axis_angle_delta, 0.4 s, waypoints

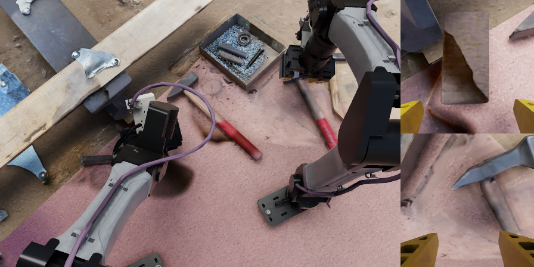R 253 -355 90, -1 3 -100, -53 -85 -2, 54. L 297 27 64, 56 -8 -82, -18 -98 -2, 79. Camera 49 13 801, 24 -12 -96, -43 -90 0

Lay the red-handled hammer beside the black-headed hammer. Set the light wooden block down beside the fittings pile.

right position: -3.3 -2.4 -0.8; rotation: -0.18 -0.42 0.89 31.2; gripper: 5.4
left position: -0.1 0.0 -0.7; rotation: -0.21 0.68 -0.70 1.2; gripper: 8.0
